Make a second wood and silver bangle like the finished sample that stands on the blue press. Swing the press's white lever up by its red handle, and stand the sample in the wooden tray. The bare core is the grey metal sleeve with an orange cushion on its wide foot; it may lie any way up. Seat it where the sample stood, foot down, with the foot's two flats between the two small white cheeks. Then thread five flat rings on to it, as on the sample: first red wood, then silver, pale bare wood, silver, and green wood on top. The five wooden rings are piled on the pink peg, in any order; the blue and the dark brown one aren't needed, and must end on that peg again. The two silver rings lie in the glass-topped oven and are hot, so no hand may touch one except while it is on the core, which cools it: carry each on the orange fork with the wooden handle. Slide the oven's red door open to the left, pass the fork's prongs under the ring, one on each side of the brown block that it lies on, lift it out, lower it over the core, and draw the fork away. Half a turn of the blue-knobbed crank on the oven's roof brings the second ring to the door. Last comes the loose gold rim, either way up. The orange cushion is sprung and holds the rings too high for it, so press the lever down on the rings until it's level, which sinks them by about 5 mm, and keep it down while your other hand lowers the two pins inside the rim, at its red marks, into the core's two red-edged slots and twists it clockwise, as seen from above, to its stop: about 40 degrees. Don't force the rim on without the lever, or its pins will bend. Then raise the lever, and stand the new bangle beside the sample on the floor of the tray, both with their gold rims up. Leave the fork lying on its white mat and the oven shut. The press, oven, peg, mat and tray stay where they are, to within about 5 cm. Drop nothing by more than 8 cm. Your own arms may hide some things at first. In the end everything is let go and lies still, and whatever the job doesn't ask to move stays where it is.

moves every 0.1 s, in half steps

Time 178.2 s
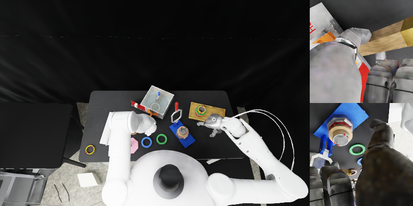C563 R581763338500600501566501425085e638701255 L484809367530595507412525541019e464688322

L505494509e490502500
L498486501
L498480501
L500480503
L499482498
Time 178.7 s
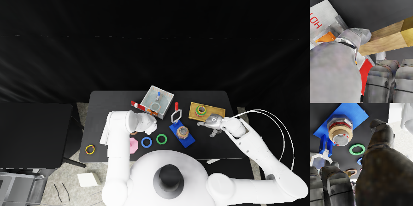C563 R581763338500600501566501425085e638701255 L484805367530595506412525541019e463685322

L498484494
L493490488
L487496480
L487498477
L488498479
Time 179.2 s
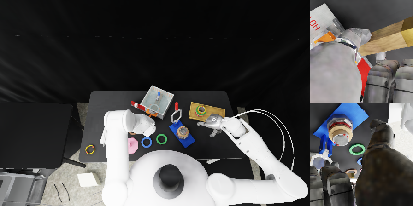C563 R581763338500600501566501425085e638701255 L481804362530595506412525541019e460682321

L488500479
L487500477
L487498477
L488498479
L488498479
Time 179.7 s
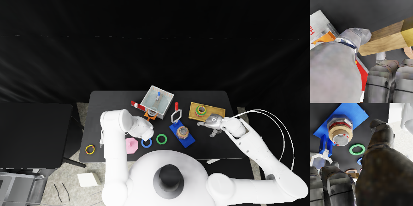C563 R581763338500600501566501425085e638701255 L478804356530595506412525541018e457681321

L486498478
L486498478
L488498479
L490492480
L488486481
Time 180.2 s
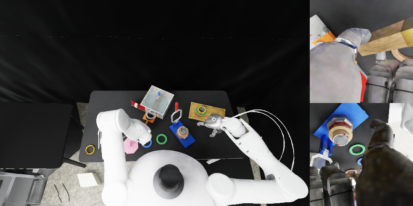C563 R581763338500600501566501425085e638701255 L475802349530595506412525541018e453679320

L488484481
L493490488
L494486492e509482495
L493478491e511472491
L495474491
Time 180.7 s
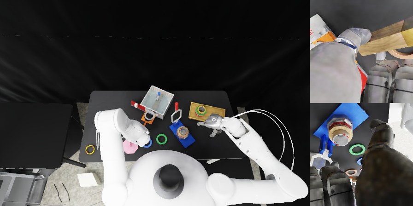C563 R581763338500600501566501425085e638701255 L473798346530595506412525541018e453674318

L497476492
L495476494
L493474491
L494474489
L495476491e513472487
